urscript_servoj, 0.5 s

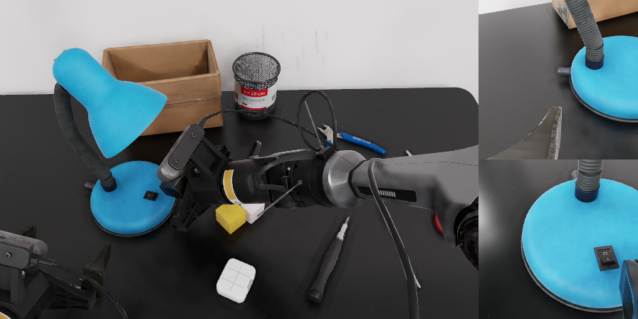R joints 44 124 -77 -66 -23 53, 364 135 62, 33 76 -55, 92 -40 -1, 0. L joints -11 75 3 1 -49 7, 254 253 92, 89 -17 -42, -22 -97 -9, 100. Camera 16 34 565, 62 -1 -78, -1 -100 0
servoj([0.7595, 2.1578, -1.3408, -1.1466, -0.4001, 0.9184]) # right
rq_move(255) # right
servoj([-0.1998, 1.3109, 0.0537, 0.0148, -0.8529, 0.1286]) # left
rq_move(0) # left

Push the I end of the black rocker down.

servoj([0.7942, 2.2479, -1.4898, -1.2244, -0.3545, 1.0274]) # right
